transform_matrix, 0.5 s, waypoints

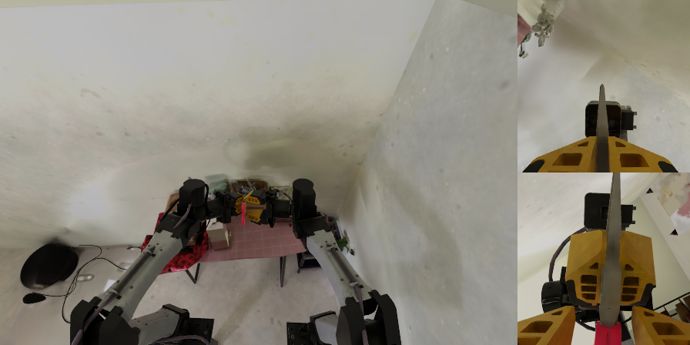R 296 10 315, 15 98 -10, -51 -1 -86, 36. L 330 27 287, 50 -80 -33, 55 0 83, 6. Camera -78 -51 879, 67 4 -74, 4 -100 -2
right matrix: 0.845 -0.514 0.149 0.296 -0.177 -0.006 0.984 0.010 -0.505 -0.858 -0.096 0.315; gripper: 0.036
left matrix: 0.664 0.552 0.505 0.330 0.605 0.000 -0.796 0.027 -0.439 0.834 -0.333 0.287; gripper: 0.006

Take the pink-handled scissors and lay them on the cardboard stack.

right matrix: 0.879 -0.448 0.163 0.291 -0.196 -0.026 0.980 -0.029 -0.435 -0.893 -0.111 0.328
left matrix: 0.741 0.418 0.526 0.328 0.601 -0.063 -0.797 0.074 -0.300 0.906 -0.298 0.327; gripper: 0.000
